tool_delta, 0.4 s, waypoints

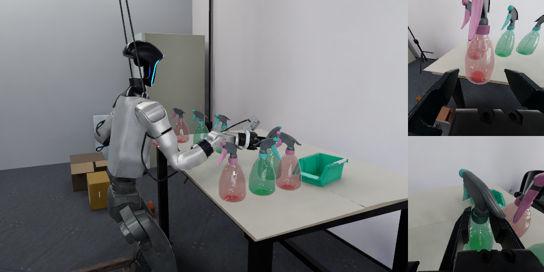R 248 274 1098, 99 13 10, 10 2 -100, 30. L -294 336 1548, 86 11 50, 51 -4 -86, 81. Camera 409, 0 22 98, 100 0 0

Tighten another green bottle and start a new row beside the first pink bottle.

R499498499500500500470 L505495495501500503501
